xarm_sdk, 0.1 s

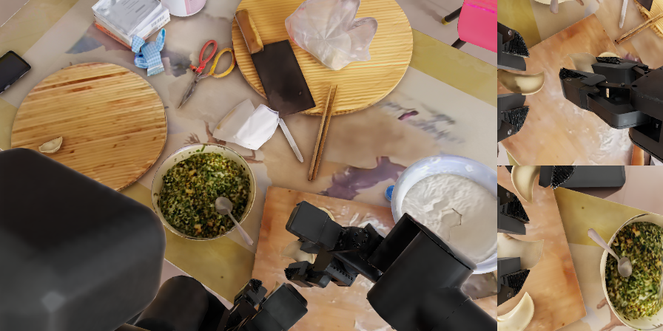R 295 -172 87, 8 46 -88, 99 -16 0, 27. L 207 -144 90, 57 -16 -81, -49 -86 -17, 27. Camera 52 -149 995, 40 11 -91, 28 -96 0
right.set_servo_cartesian([294.9, -172.3, 86.9, 179.8, -28.1, 80.7])
right.set_gripper_position(275)
left.set_servo_cartesian([206.7, -143.6, 89.7, -168.0, -34.2, -36.4])
left.set_gripper_position(283)

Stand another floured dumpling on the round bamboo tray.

right.set_servo_cartesian([295.3, -170.4, 87.8, 179.9, -28.3, 80.8])
right.set_gripper_position(256)
left.set_servo_cartesian([208.3, -144.6, 90.6, -168.1, -34.2, -36.2])
left.set_gripper_position(261)
